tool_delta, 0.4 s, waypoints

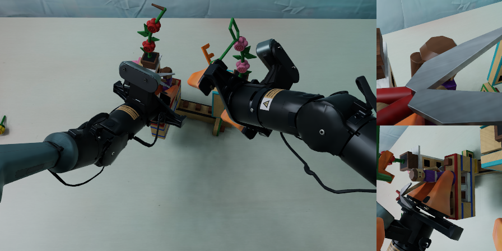R 56 464 311, -54 63 55, 64 74 -22, 97. L -32 569 402, 49 38 79, 85 -1 -52, 24. Camera 706, 2 88 48, 100 -2 0

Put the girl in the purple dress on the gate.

R517485487503507489501 L501500500500499500525
